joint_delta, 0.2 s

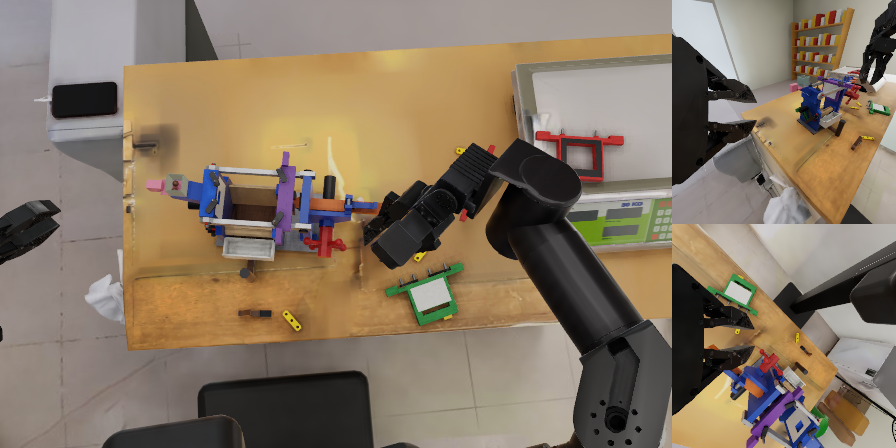R joints 23 -120 -16 -102 -40 -30 71, 368 -266 166, -16 38 -91, 76 64 14, 31. L joints -98 100 -90 -124 2 -21 -37, 438 254 219, 58 -57 -57, -41 41 -82, 34. Camera 206 -187 1113, 21 -1 -98, -6 -100 0

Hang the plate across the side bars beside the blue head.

R473580549496516509512499 L500500500500500500500501
